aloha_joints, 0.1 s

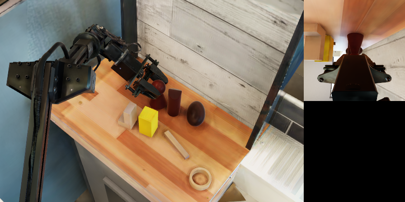R joints 38 64 -34 -50 89 -54, 399 150 55, 23 -80 -55, 96 29 -1, 30. Camera 38 -166 672, 43 40 -81, 68 -74 0
[0.662, 1.115, -0.591, -0.880, 1.549, -0.937, 0.54]

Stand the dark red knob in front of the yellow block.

[0.662, 1.114, -0.589, -0.881, 1.547, -0.936, 0.00]
